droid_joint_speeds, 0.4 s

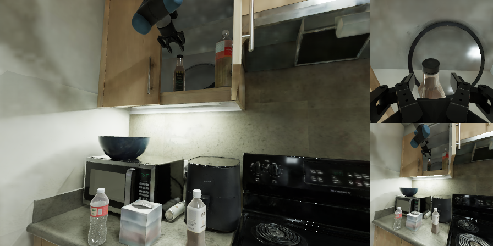R joints -203 -57 98 -197 -69 -9, 802 -97 878, 93 0 -38, 0 -100 0, 58. Camera -27 -488 412, 93 37 8, 36 -93 3

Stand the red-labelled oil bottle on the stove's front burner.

[0.00, -0.01, 0.01, 0.00, 0.00, 0.00, 0.32]
